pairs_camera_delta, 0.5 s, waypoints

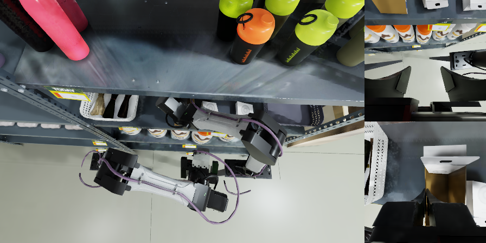R -31 -82 823, -12 -53 84, 99 1 14, 3. L 75 188 739, 19 -46 87, 98 10 -16, 87. Camera 831, 0 -31 -95

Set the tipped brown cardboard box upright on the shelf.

R: position x=+4 y=-4 z=+4 rotation rx=+1.3 ry=+7.5 rz=-0.5 grip=-3 | L: rotation rx=+0.0 ry=+0.0 rz=+0.0
